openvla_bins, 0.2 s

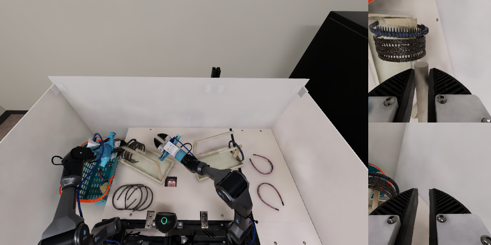R -145 86 840, -77 -49 42, 60 -78 18, 14. L -315 125 776, 31 -3 95, 32 -94 -13, 17. Camera 923, 1 -64 -77

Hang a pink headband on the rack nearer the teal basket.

150 114 108 106 127 147 41 128 128 128 128 128 128 0
